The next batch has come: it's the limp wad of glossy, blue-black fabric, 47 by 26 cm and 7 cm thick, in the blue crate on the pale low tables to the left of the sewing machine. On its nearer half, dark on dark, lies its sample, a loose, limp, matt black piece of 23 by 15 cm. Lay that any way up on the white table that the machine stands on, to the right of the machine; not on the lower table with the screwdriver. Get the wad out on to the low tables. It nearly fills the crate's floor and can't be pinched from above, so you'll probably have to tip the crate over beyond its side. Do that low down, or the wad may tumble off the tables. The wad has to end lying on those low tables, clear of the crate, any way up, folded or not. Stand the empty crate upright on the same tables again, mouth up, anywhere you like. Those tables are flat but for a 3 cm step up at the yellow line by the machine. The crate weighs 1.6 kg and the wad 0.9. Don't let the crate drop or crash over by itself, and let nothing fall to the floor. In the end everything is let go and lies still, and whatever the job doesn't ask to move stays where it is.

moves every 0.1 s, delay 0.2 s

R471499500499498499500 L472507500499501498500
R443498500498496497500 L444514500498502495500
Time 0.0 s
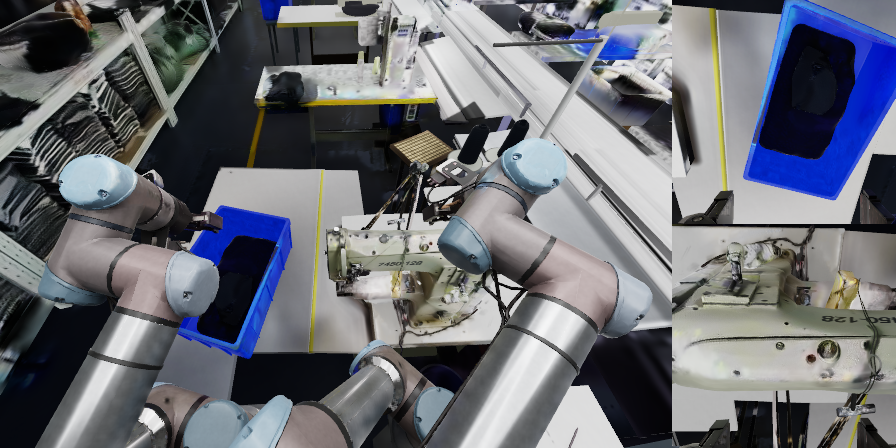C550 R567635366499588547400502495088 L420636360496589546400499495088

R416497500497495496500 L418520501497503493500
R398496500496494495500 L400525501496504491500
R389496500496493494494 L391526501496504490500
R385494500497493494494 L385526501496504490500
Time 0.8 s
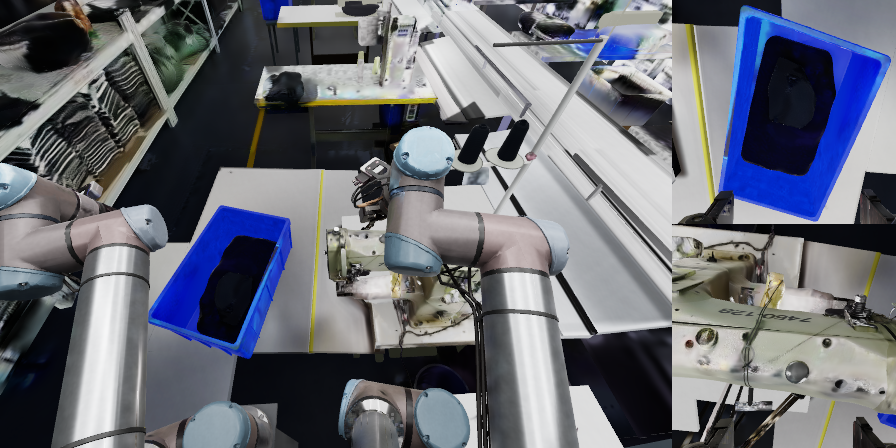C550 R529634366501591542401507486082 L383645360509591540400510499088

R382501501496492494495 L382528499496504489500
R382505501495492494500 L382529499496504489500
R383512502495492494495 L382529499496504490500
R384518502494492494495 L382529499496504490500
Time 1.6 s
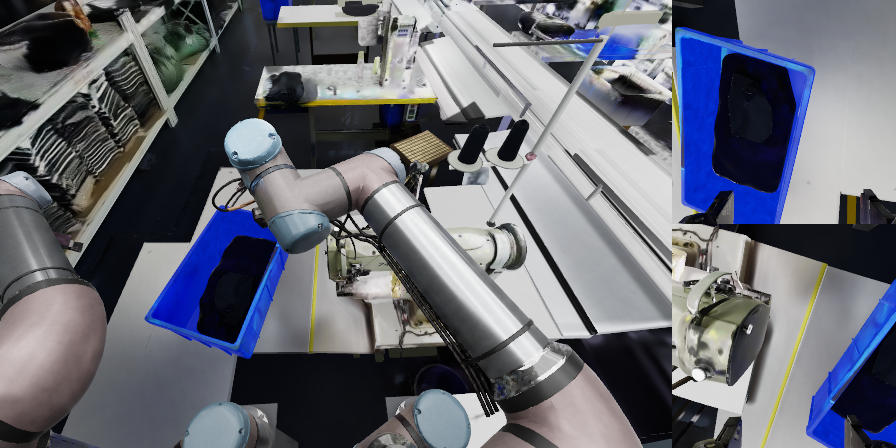C550 R473637366505594534405515472073 L327658360527591533404527505088

R391546508491491494495 L466510499499501497500
R391549508491490494495 L483506499
R392550508491490494494 L492503499
R392551508491490494495 L496502500
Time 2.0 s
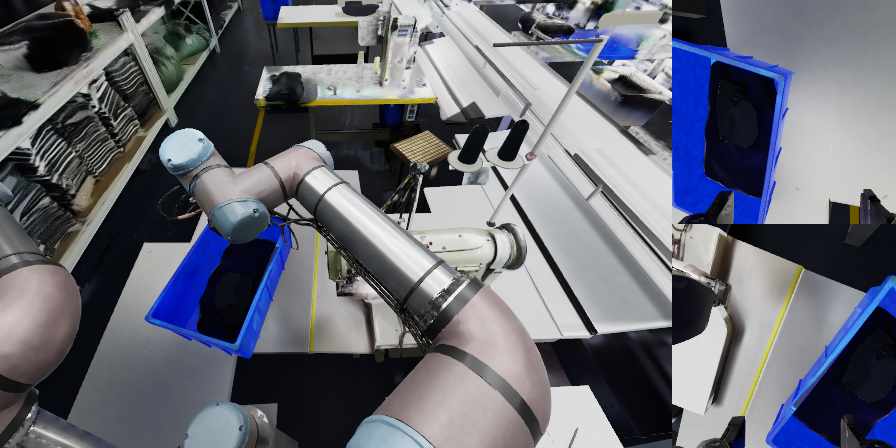C550 R447647368507596528409517464069 L310663360532590530406532506088

R393552508491490494494 L498501500
R394554507491491495495
R400558507491491495495
R406563506492492495495
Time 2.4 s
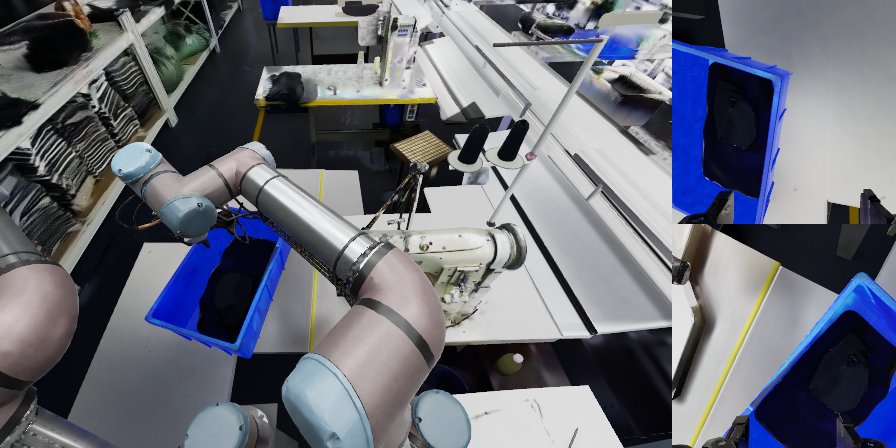C550 R421659370510597521413519455063 L308664360533590530406533506088

R415570505493493496500
R423576505494494496500
R433584504495495497500
R441590503496496498500
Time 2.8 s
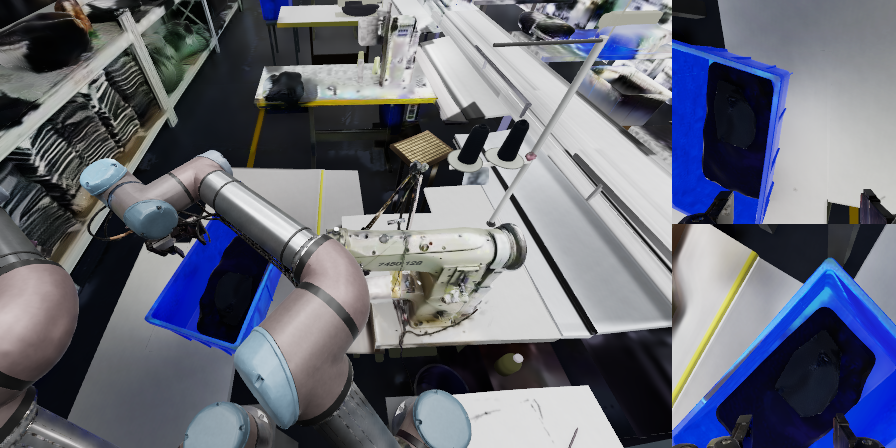C550 R398673372513598515417519448059 L308664360533590530406533506088

R452598503497497498500
R460604502
R470607503
R477609503
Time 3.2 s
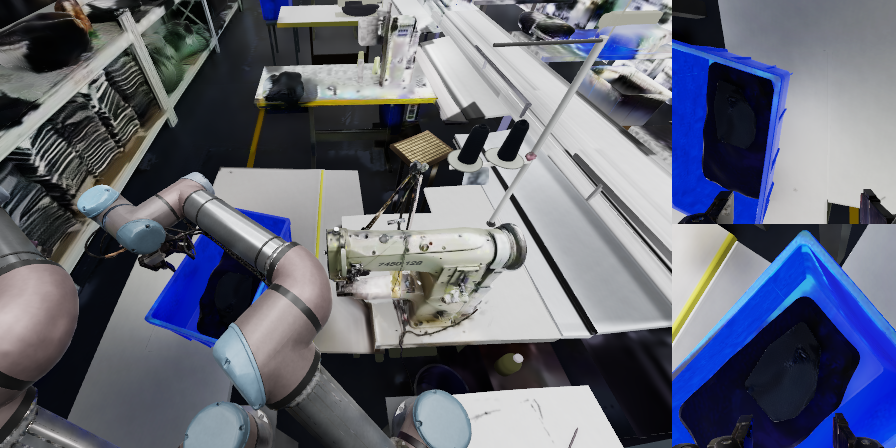C550 R383695372515598512419519444058 L308664360533590530406533506088

R485611503
R491612503
R496609505
R501607505
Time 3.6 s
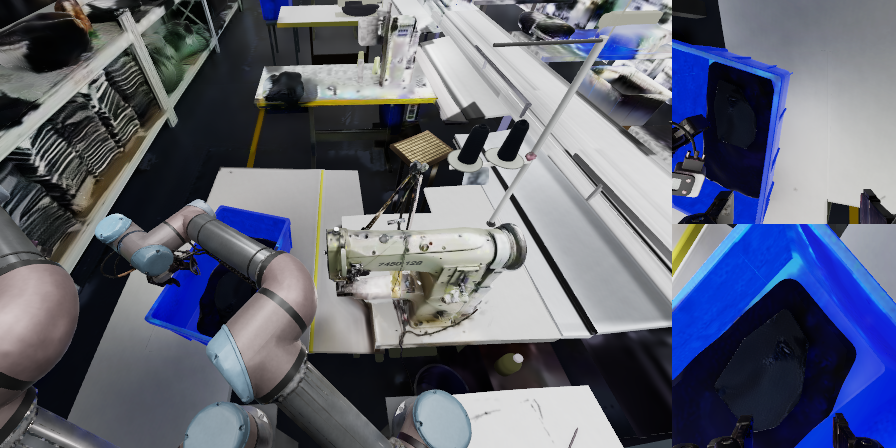C550 R377720374515598512420519443058 L308663360533590530406532506088

R506605507
R511603509
R510578507
R508554505
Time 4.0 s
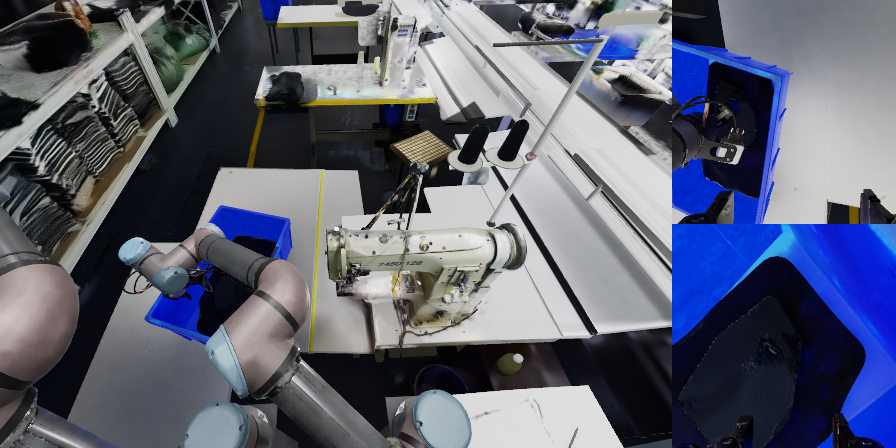C550 R376745375515598512420519443058 L308663360533590530406532506088

R506532502
R504517501
R502510500
R502506500
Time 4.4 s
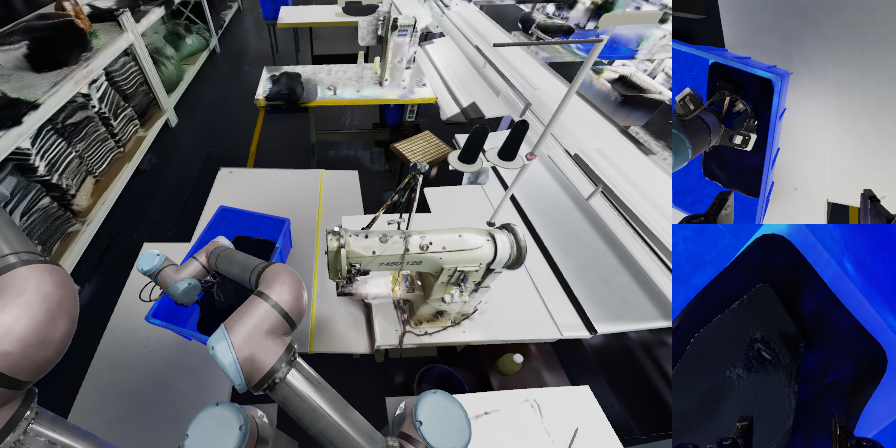C550 R378760376515598512420519443058 L308663360533590530406532506088

R501504500
R501502500
hold
hold
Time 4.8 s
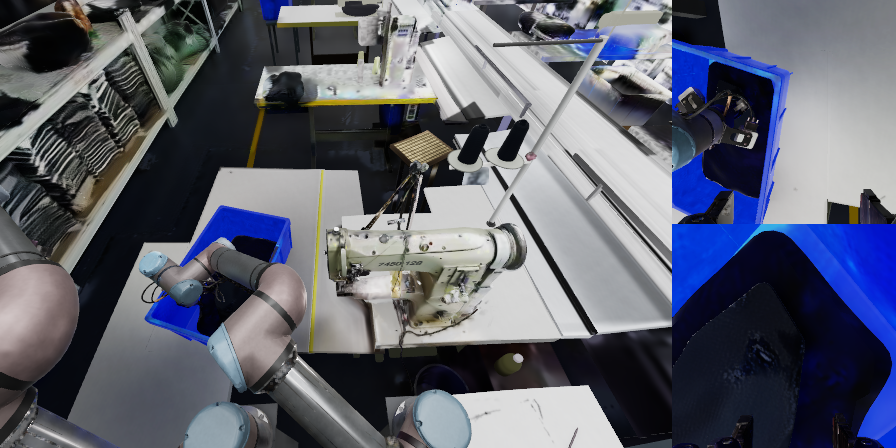C550 R378762376515598512420519443058 L308663360533590530406532506088

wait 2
R502512502
R505526503
R506536505
R507542505
R507539505
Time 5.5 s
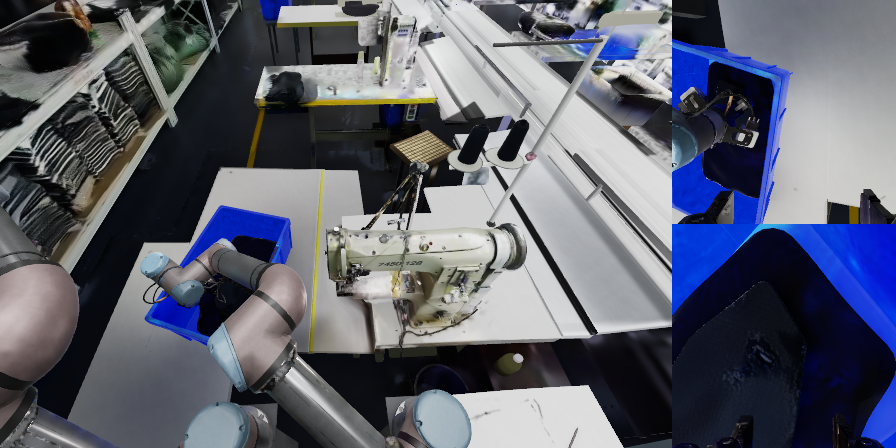C550 R379764377515598512420519443058 L308663360533590530406532506088

R506535504
R505529504
R504525503
R503517502500500500460
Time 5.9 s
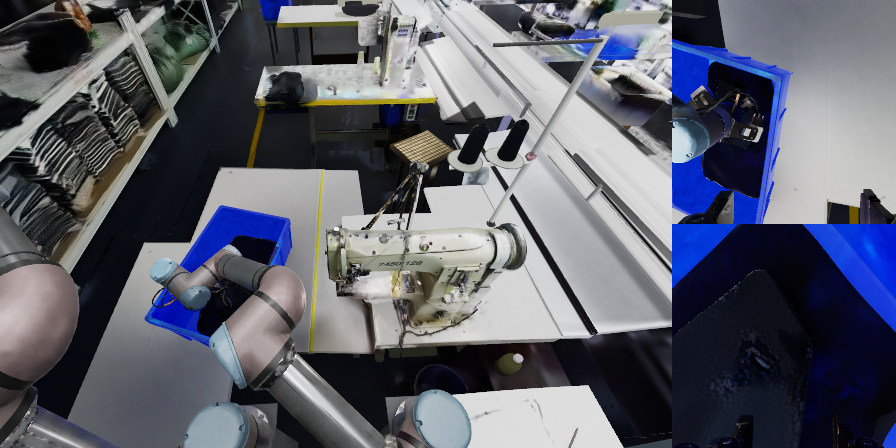C550 R381774378515598512420519443058 L308663360533590530406533506088

R502511502500500500460
R501506501500500500460
R501504501
R501504500500500500460
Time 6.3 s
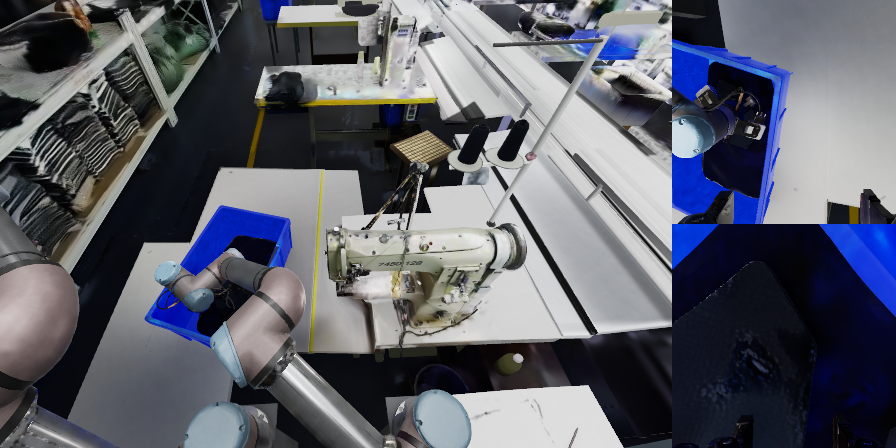C550 R381778379515598512420519443053 L308663360533590530406533506088

R501503500500500500467
R500502500500500500481
R500501499500500500482
R500501499500500500489
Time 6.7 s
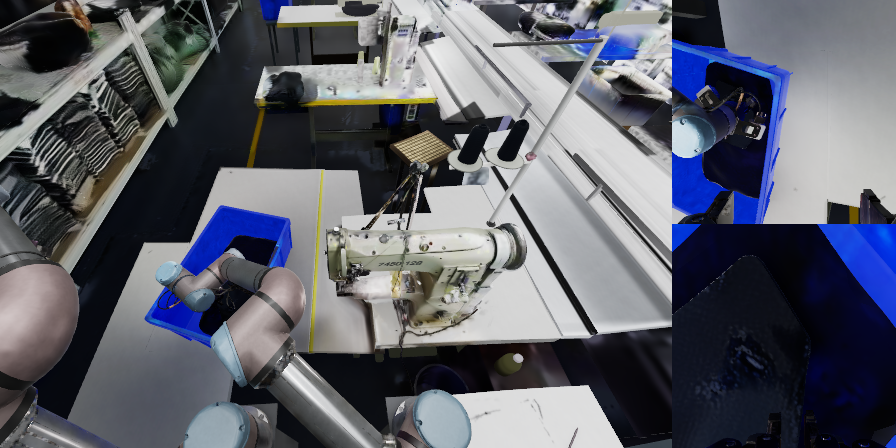C550 R382779379515598512420519443015 L308663360533590530406533506088

R500500499500500500490
R500500499500500500490
hold
hold
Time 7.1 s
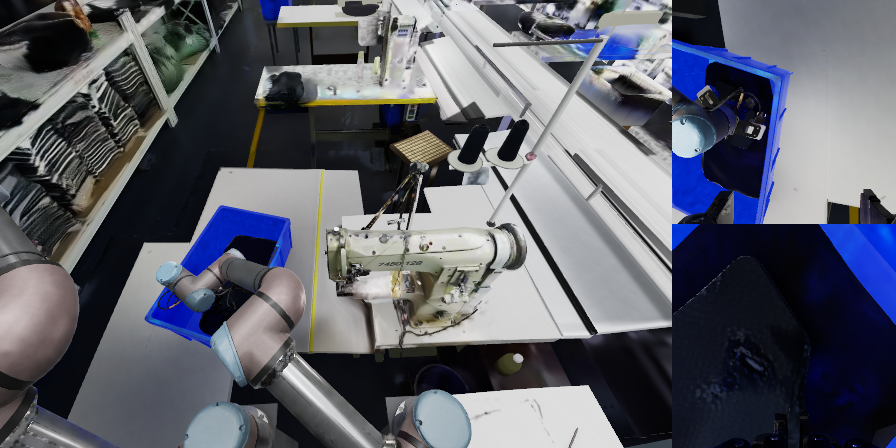C550 R382779379515598512420519443010 L308663360533590530406532506088

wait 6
R500482499
R500463498
R500433497
R499406498
R500388497
R501378496
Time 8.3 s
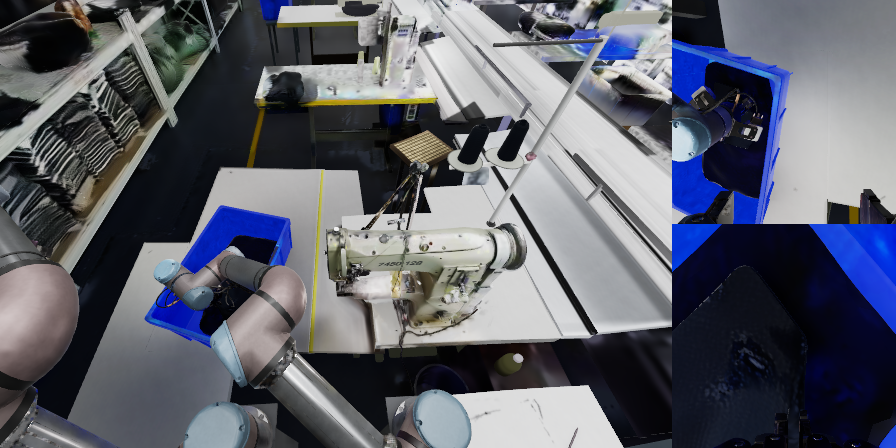C550 R382773378516598511420519443010 L308663360533590530406532506088

R502370495
R502364495
R503359495
R504355495
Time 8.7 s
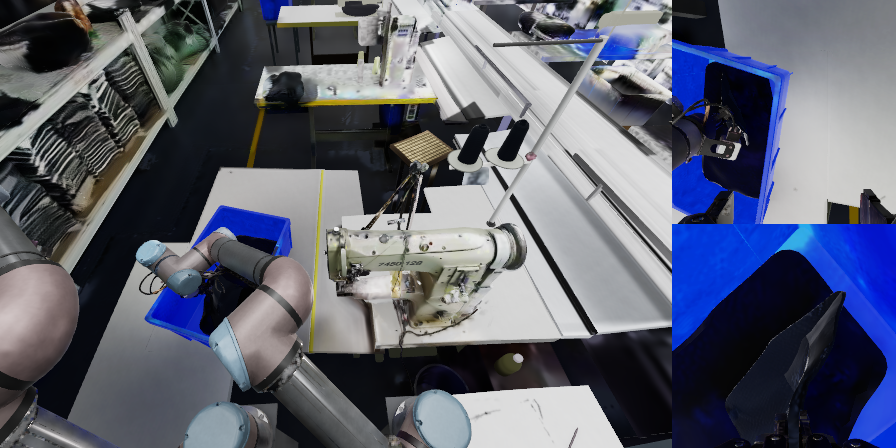C550 R383746377516598511420520443009 L308663360533590530406532506088

R511356493501502502491
R517358492502503503491
R527361491502505504491
R536365491503507505491
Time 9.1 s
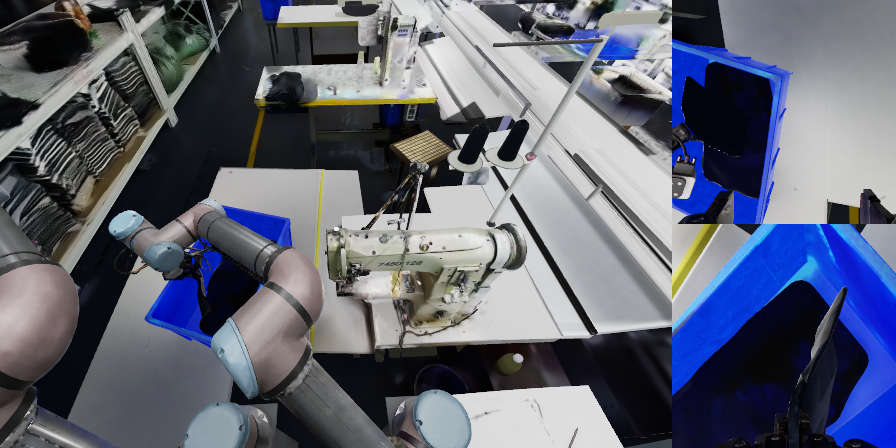C550 R384714376516598511420520443009 L308663360533590530406532506088

R548370489504509506491
R557373488505511507491
R568378486505514508491
R577385484506515508491
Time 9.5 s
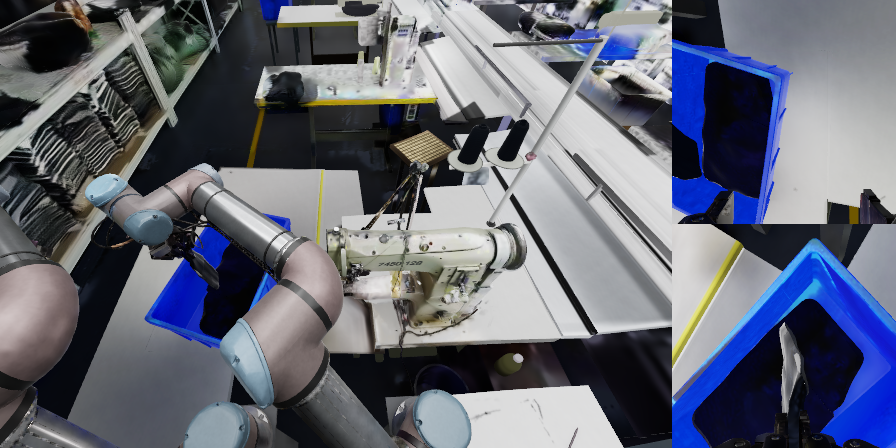C550 R392682374514598512416518448009 L308663360533590530406532506088

R584388484506517509491
R589390483506518509491
R591391483507518509491
R593392482507518510491
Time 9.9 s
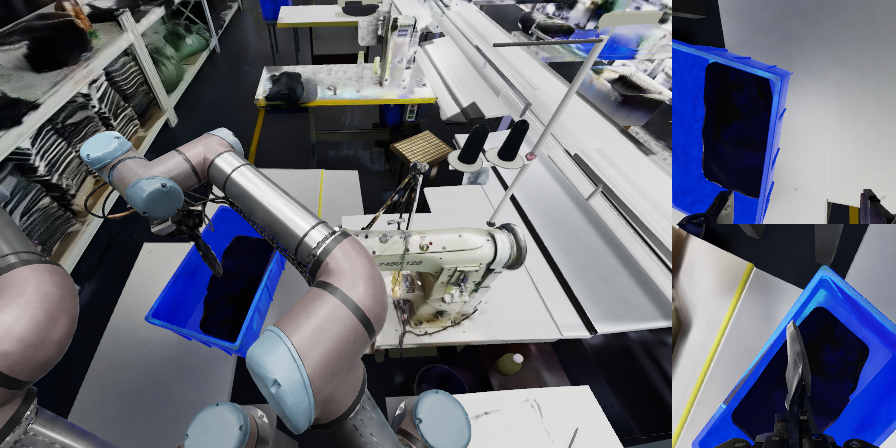C550 R410654371509598515410514459009 L308663360533590530406532506088

R595395482507519510491 L516514517497502503500
R596398482506519510491 L531528534495504507500
R600406483506520509491 L546540551492506510491
R603413484505521509491 L556547561491507513491
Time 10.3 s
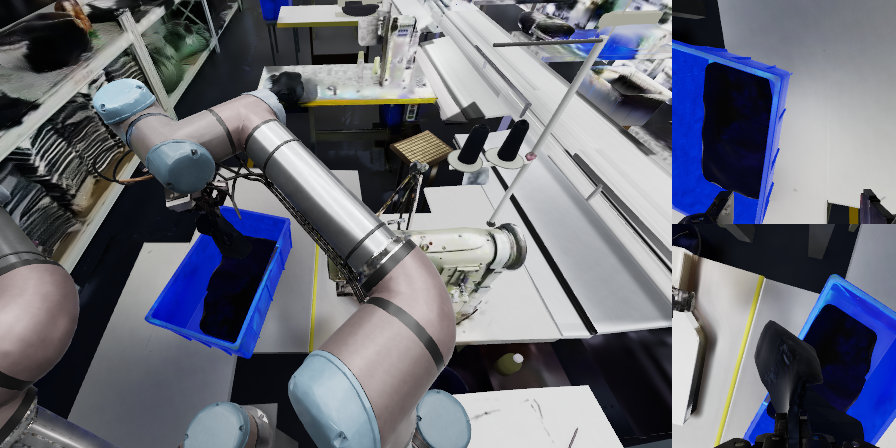C550 R432629368504598519404509474009 L309665361532590529405532506088

R580436488504516507491 L546538549493506511491
R555457491503511505491 L533526535495504508490
R531476494502507503491 L519514520498503505495
R516487496501504502491 L510505510499501502500
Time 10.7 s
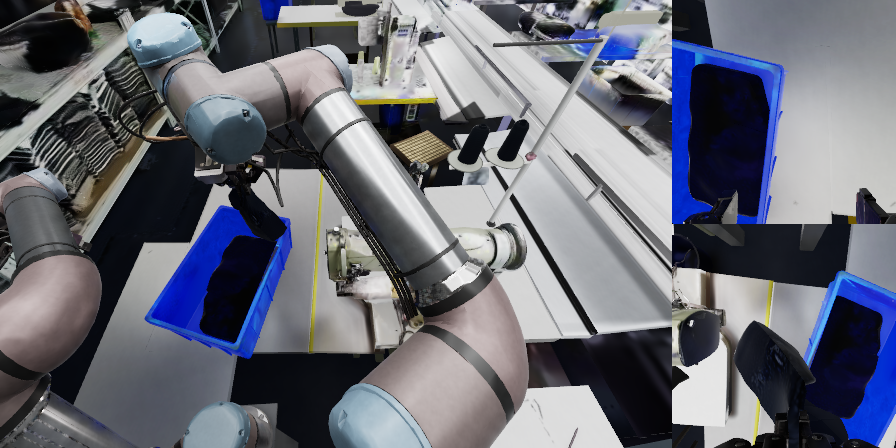C550 R455608365501597523400503490009 L320675373526594521403524509081

R508493497 L505501505
R504495498 L503499502
R502496498 L501499501
R501498499
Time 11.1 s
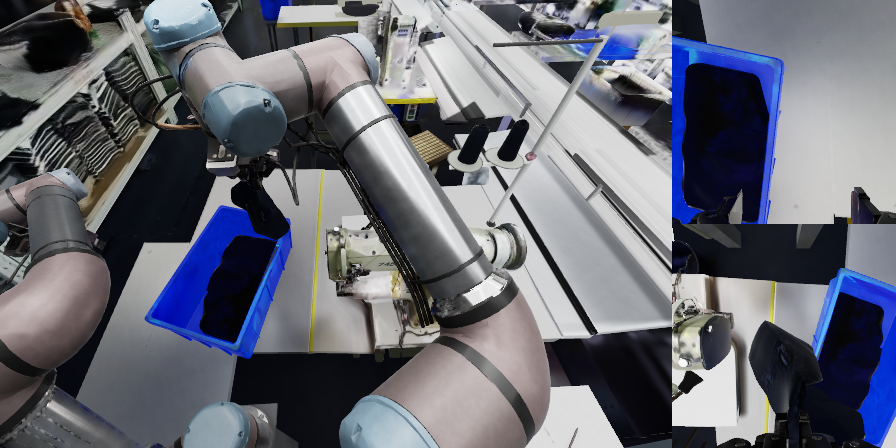C550 R460604364500597524400501495009 L323678377523595520403522510078

hold
hold
hold
hold
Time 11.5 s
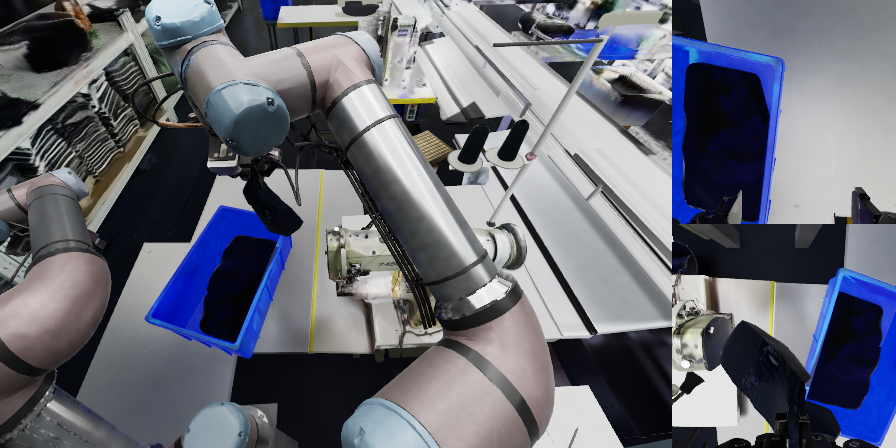C550 R461604364500597524400501496009 L324678377523595520403522510078

hold
hold
hold
hold
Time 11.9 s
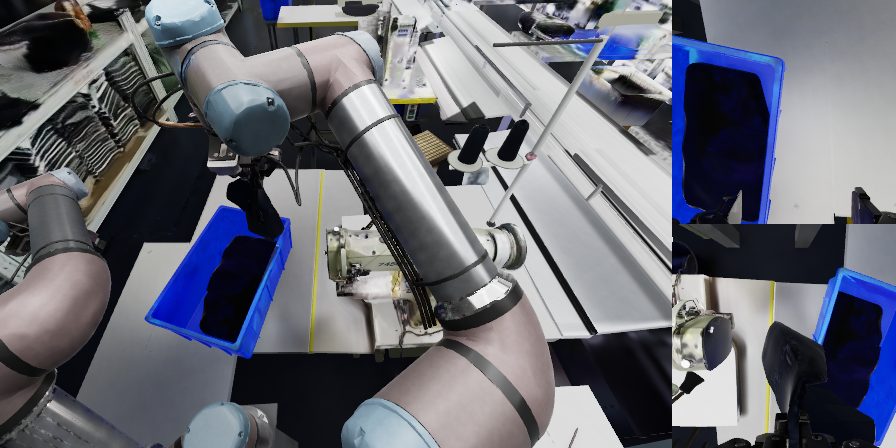C550 R461604364499597524400500496009 L323678377523595520403522510078

R528490499501506502491 L516514517497503504500
R557478497501512504491 L532528535495505508500
R588473496502519506491 L547542551492507511492
R609471495502524507491 L556550561491508513492
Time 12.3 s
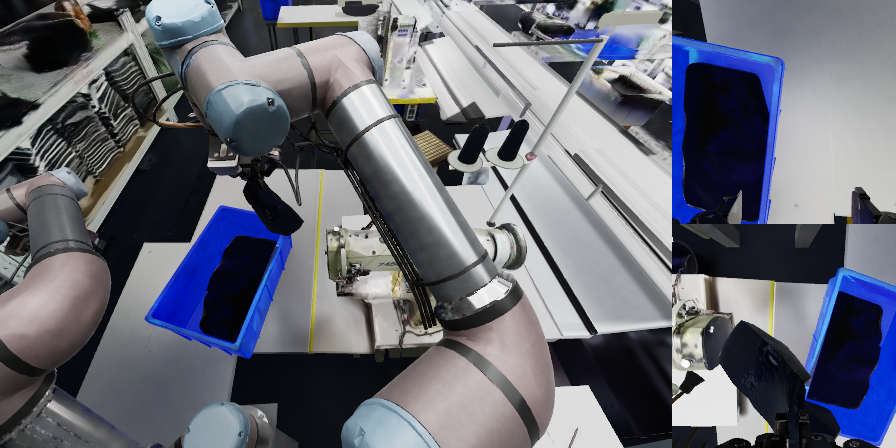C550 R462603364499597524400500496009 L324678378523595519403521511078

R623478495501527508491 L560554565491508514487
R631485496501529508491 L561558566490508514487
R635491496500530508491 L557562561491507513487
R638496497500531508491 L552564556492506512491
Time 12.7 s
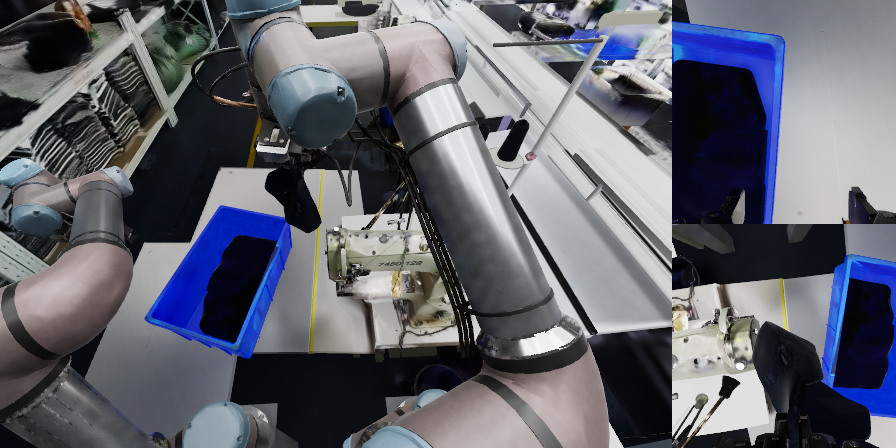C550 R487597364499597525401495514009 L336688392514598511402512516072

R639498497500532508491 L544567546493505510493
R639499497500532508491 L536569538494504509500
R639499497500532509491 L526571527496503506500
R639499497500532509491 L518573518497502504500
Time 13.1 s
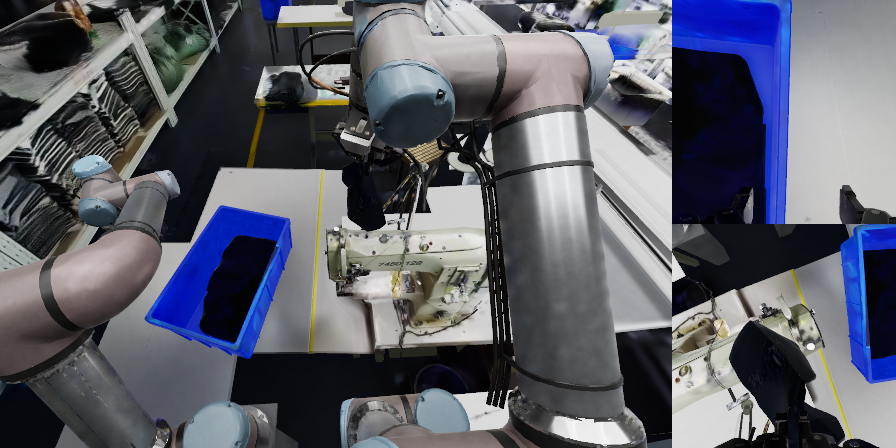C550 R520595365499597526409488539009 L348703406504600504402504520062

R639499497500532509491 L511575511498502503500
R640499497500532509491 L507576506
R640499496501532508491 L504559502
R641498497501532508491 L503542500
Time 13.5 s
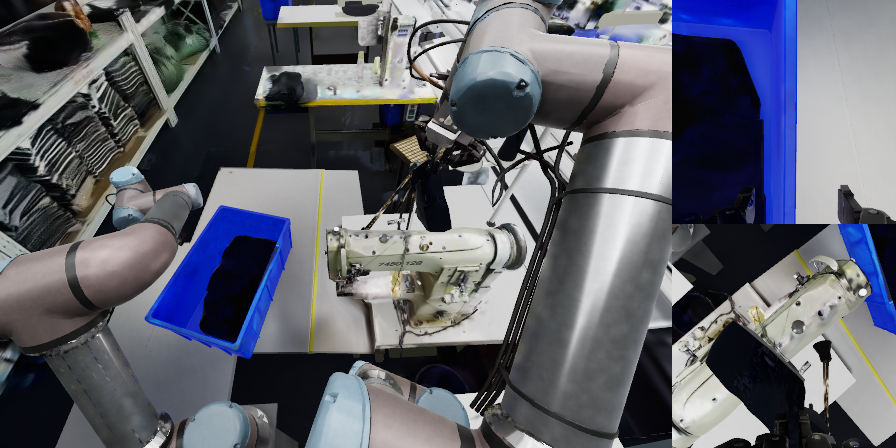C550 R554595365498597525423483562009 L353720411500600501403500522061

R640501496501532508491 L502525499
R640504495500531508491 L502514499
R639509494500531509491 L502508500
R639513493499530509491 L501505500
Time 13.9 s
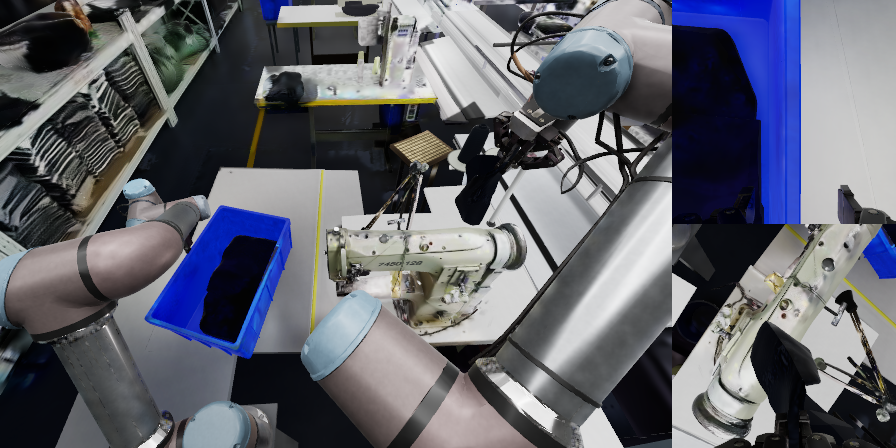C550 R588596366498597526444478580009 L354731412500600501403499523061

R637519492499530510491 L501504500
R637523491499529510491 L501502500
R635530489499528510491
R634536488499528510491
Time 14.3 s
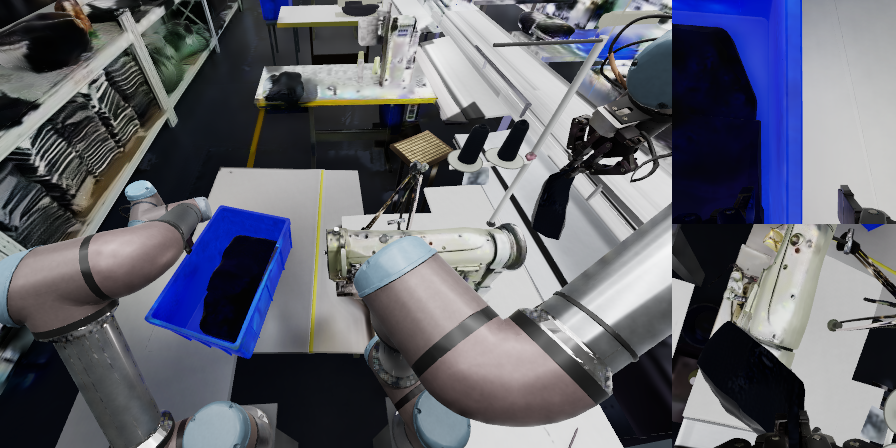C550 R621599365497597525468475591009 L354732412499600501403499523061

R601529489500521508491
R569521492500514505491
R539511494500508503491
R520505497500504501491
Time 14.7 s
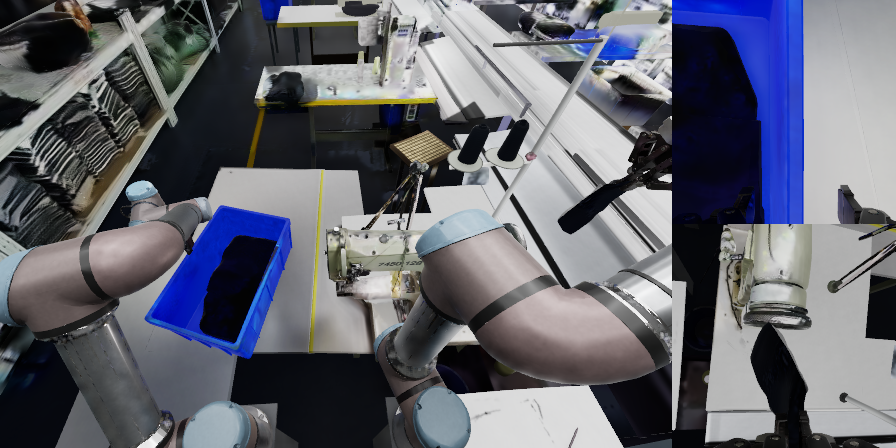C550 R652607363495597525490474596009 L354733412499600500403499523061

R510501498
R505499499
R502498499
hold
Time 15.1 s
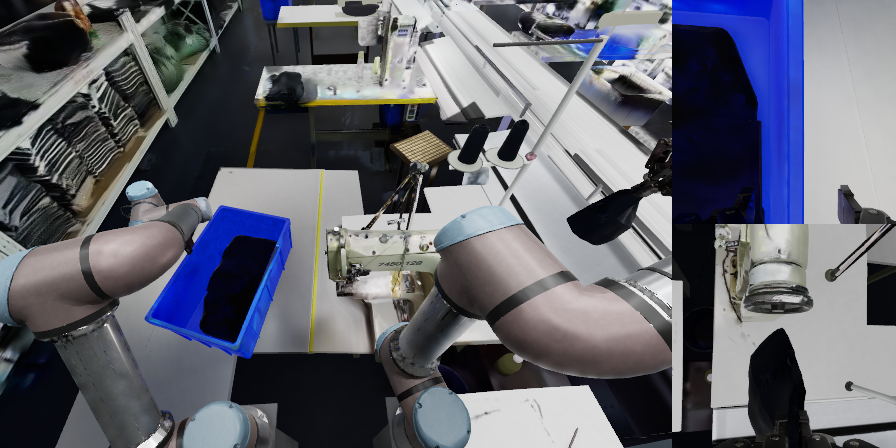C550 R659609362494597525495474597009 L354733412499600500403499523061

hold
hold
hold
hold
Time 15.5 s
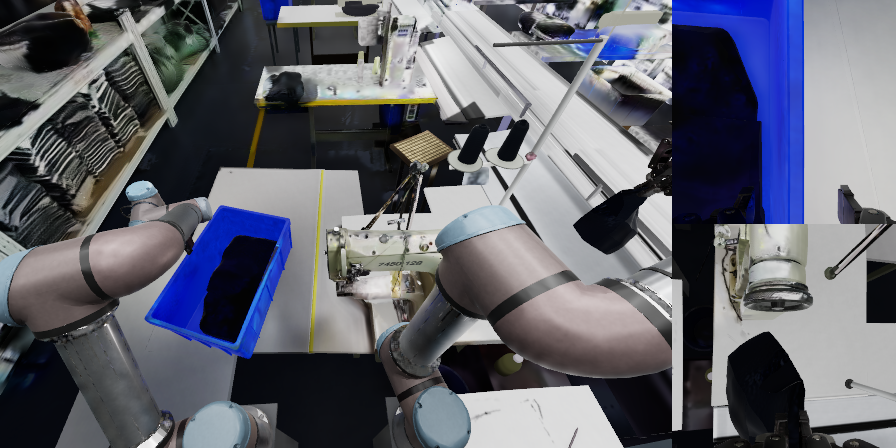C550 R660609362495597526496474597009 L354733412499600500403499523061

hold
hold
hold
hold
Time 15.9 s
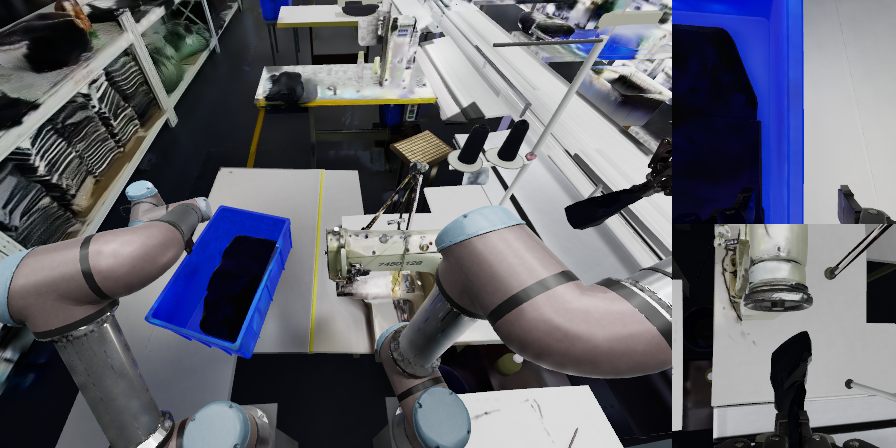C550 R659609362495597526496474597009 L354733412499600500403499523061

hold
hold
hold
hold
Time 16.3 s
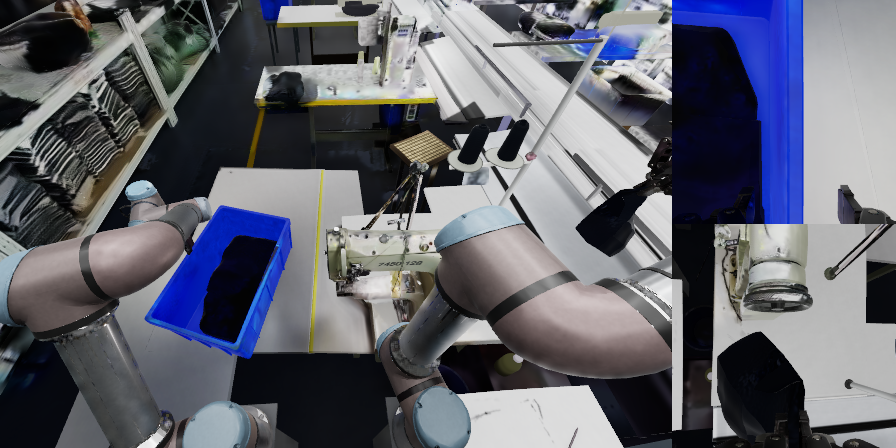C550 R659608362495597526496474596009 L354733412499600500403499523061

hold
hold
hold
hold
